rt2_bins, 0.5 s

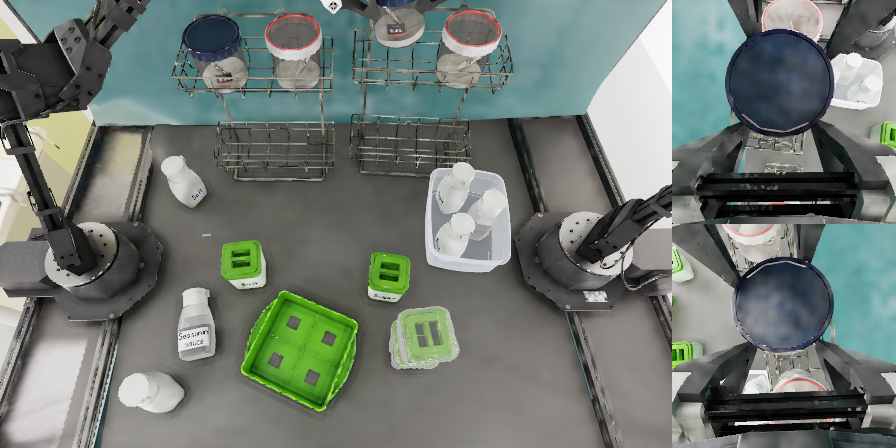R 256 -127 403, 13 54 -83, 98 -20 3, 55. L 261 -55 389, 6 -72 -69, -100 -6 -2, 56. Camera -258 -1 701, 45 0 -89, -2 -100 -1

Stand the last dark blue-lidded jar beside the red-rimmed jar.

0 132 127 125 129 128 127 42 133 127 123 128 128 128 40
